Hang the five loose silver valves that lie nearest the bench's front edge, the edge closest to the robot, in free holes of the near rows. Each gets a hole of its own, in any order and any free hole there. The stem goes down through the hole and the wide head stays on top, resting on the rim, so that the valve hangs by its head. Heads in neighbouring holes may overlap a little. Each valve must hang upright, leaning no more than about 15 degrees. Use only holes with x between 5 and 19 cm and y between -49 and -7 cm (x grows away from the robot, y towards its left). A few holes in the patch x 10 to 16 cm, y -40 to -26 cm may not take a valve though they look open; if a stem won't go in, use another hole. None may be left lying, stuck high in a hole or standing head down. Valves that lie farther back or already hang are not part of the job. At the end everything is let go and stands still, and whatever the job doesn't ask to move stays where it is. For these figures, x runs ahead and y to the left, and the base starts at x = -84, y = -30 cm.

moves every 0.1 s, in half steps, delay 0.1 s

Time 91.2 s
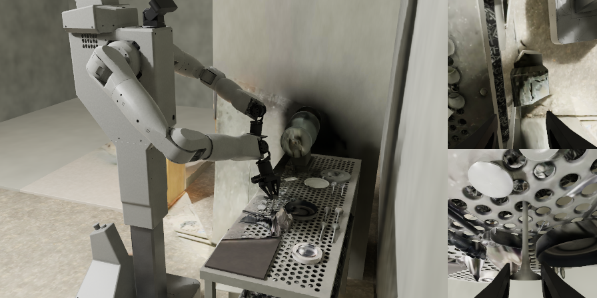C520 R550702640527587459585499553028e457630591 L535685721491598484410499544044e479614818 E500552

R490510508516500512500
R493510504511500507500
R490514508508500506500
R490514508511500507500
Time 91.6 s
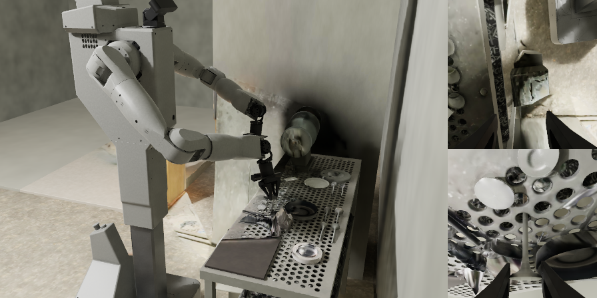C520 R550703640522591466585499552028e456630591 L535685721491598484410499544044e479614818 E500552

R487518511514498510500
R487518511514500512500
R489514510511500509500
R490516508508500506500
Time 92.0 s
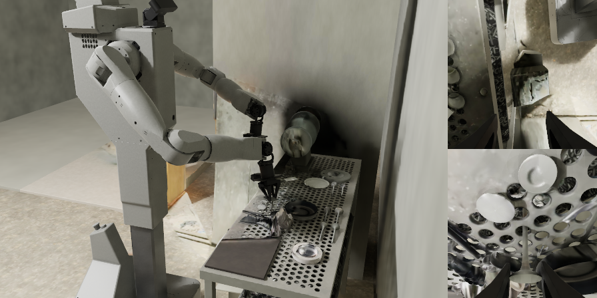C520 R549705641517595474585499552028e455631591 L535685721491598484410499544044e479614818 E500552

R491518505506500504500
R493520504e501498502
R493518504503498503500e501498502
R496516506
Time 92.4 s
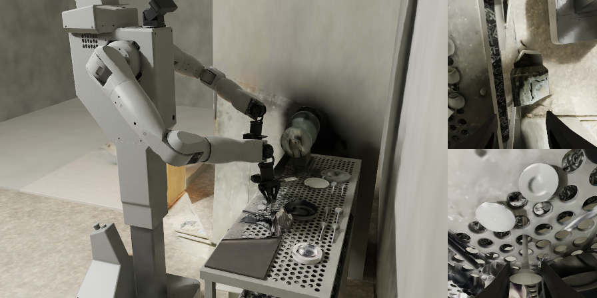C520 R549708642516596477585498552028e455632591 L535685721491598484410499544044e479614818 E500552

R496510506503500503500
R497510505
R497514503
R497518503
